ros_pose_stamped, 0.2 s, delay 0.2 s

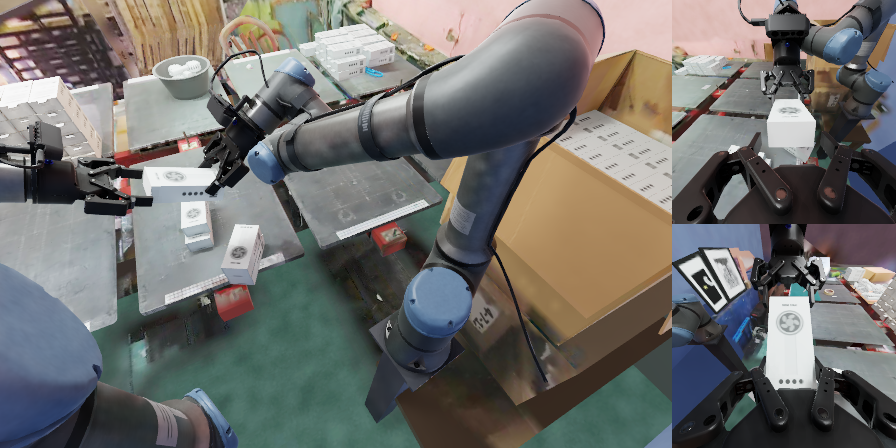R 467 -33 285, 0 83 -56, 100 1 0, 68. L 467 70 322, 1 -85 -53, -100 0 0, 87. Camera -121 -2 753, 54 -34 -77, -54 -84 0
right_pose: {position: {x: 0.4667, y: -0.0331, z: 0.2854}, orientation: {x: -0.623, y: -0.627, z: -0.330, w: 0.332}}
right_gripper: {position: 0.0679}
left_pose: {position: {x: 0.4671, y: 0.0701, z: 0.3221}, orientation: {x: 0.618, y: -0.617, z: 0.346, w: 0.342}}
left_gripper: {position: 0.0873}

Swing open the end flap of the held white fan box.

right_pose: {position: {x: 0.4667, y: -0.0331, z: 0.2854}, orientation: {x: -0.624, y: -0.626, z: -0.329, w: 0.332}}
right_gripper: {position: 0.0287}
left_pose: {position: {x: 0.4668, y: 0.0718, z: 0.3202}, orientation: {x: 0.618, y: -0.616, z: 0.346, w: 0.344}}
left_gripper: {position: 0.0875}
